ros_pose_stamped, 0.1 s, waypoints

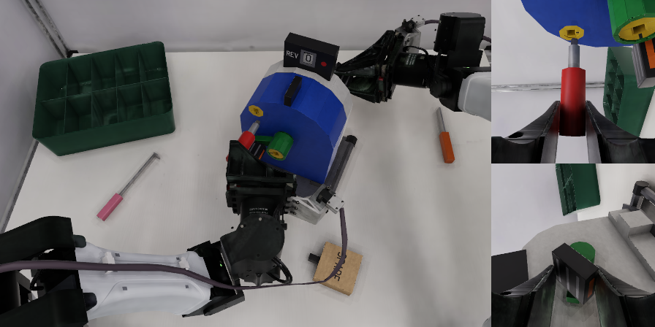R 486 -127 181, 40 88 -26, -11 -24 -97, 38. L 302 54 207, 100 -1 -1, -1 2 -100, 22. Camera -3 6 703, 50 7 -86, 4 -100 -5
right_pose: {position: {x: 0.4863, y: -0.1268, z: 0.1806}, orientation: {x: -0.776, y: 0.168, z: -0.130, w: 0.594}}
right_gripper: {position: 0.0377}
left_pose: {position: {x: 0.3020, y: 0.0538, z: 0.2067}, orientation: {x: -0.495, y: 0.512, z: -0.492, w: 0.501}}
left_gripper: {position: 0.0219}

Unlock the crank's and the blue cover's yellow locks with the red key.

right_pose: {position: {x: 0.4845, y: -0.1266, z: 0.1748}, orientation: {x: -0.776, y: 0.164, z: -0.132, w: 0.595}}
right_gripper: {position: 0.0036}
left_pose: {position: {x: 0.3018, y: 0.0576, z: 0.2103}, orientation: {x: -0.508, y: 0.495, z: -0.498, w: 0.499}}
left_gripper: {position: 0.0000}
